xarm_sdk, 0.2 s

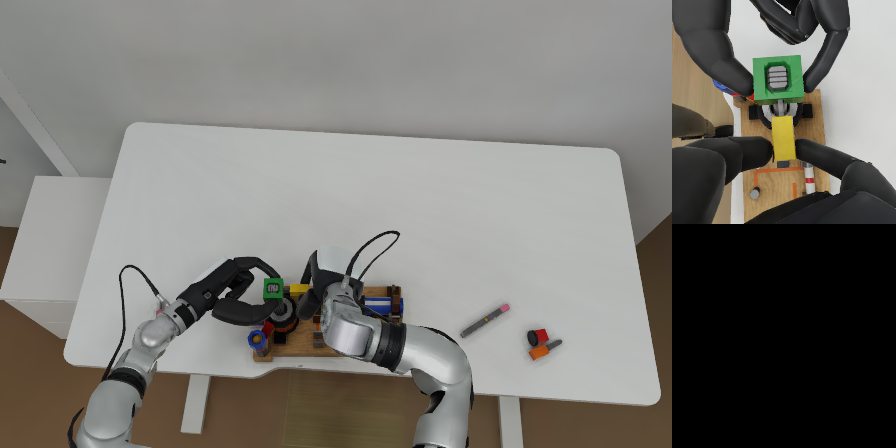R 376 26 189, 3 45 -89, 100 -8 -1, 16, tips -11 97 188, -10 127 191, -17 98 120, -37 101 116, -58 103 121. L 375 82 191, 0 -96 -27, 100 1 -4, 37, tips -6 78 200, -5 130 204, 5 92 124, 26 97 121, 46 101 126. Camera -3 -30 1193, 45 0 -89, 0 -100 0
right.set_servo_cartesian([375.6, 26.0, 189.3, -179.4, -26.6, 85.1])
right.set_gripper_position(137)
right.move_thumb(-11.1, 96.9, 187.7)
right.move_index(-10.3, 127.3, 191.0)
right.move_middle(-16.9, 97.9, 120.2)
right.move_ring(-37.5, 100.9, 116.2)
right.move_little(-57.9, 102.8, 120.6)
left.set_servo_cartesian([375.4, 81.9, 191.0, -171.1, 74.2, 99.4])
left.set_gripper_position(311)
left.move_thumb(-5.7, 77.7, 199.5)
left.move_index(-4.6, 130.0, 204.1)
left.move_middle(5.2, 91.9, 124.5)
left.move_ring(25.5, 97.3, 121.3)
left.move_little(45.5, 100.6, 125.9)

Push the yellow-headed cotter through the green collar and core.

right.set_servo_cartesian([375.1, 33.0, 188.4, -179.2, -27.2, 84.9])
right.set_gripper_position(0)
right.move_thumb(-11.0, 96.2, 188.1)
right.move_index(-10.3, 127.4, 191.0)
left.set_servo_cartesian([375.3, 81.9, 191.0, -171.0, 74.2, 99.4])
left.set_gripper_position(0)
left.move_thumb(-5.8, 77.0, 199.8)
left.move_index(-4.6, 129.2, 203.8)
